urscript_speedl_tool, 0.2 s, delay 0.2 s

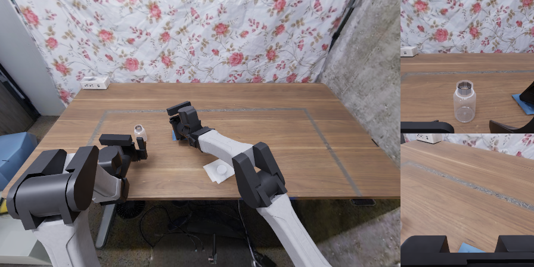R -96 610 586, -49 44 75, 84 0 55, 18. L -253 575 484, 3 7 100, 100 0 -3, 74. Camera 627, 1 73 69, 100 -1 0

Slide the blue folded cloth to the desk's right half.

speedl(in_tool([-0.006, 0.012, -0.011, -0.03, -0.04, 0.00]), a=5) # right
rq_move(192) # right
speedl(in_tool([-0.003, 0.000, 0.000, 0.00, 0.00, 0.00]), a=5) # left
rq_move(2) # left
